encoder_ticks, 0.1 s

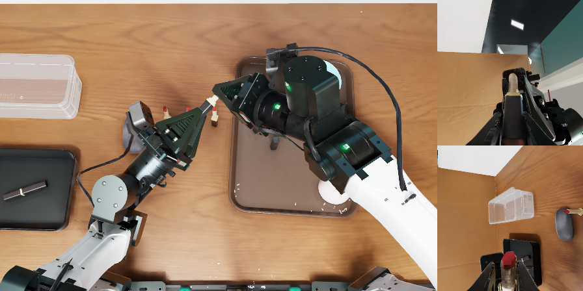R joints 34 80 70 -16 -20 69, 333 36 313, 51 75 -42, -7 -45 -89, 15. L joints -19 73 14 78 27 -108, 298 77 293, 67 -68 29, -11 30 95, 14. Camera 26 42 908, 34 0 -94, 0 -100 0
2433,2957,2840,1865,1815,2832,15,1834,2883,2210,2938,2353,819,14

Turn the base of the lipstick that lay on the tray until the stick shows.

2433,2957,2840,1865,1815,2832,1,1835,2892,2209,2953,2354,966,0
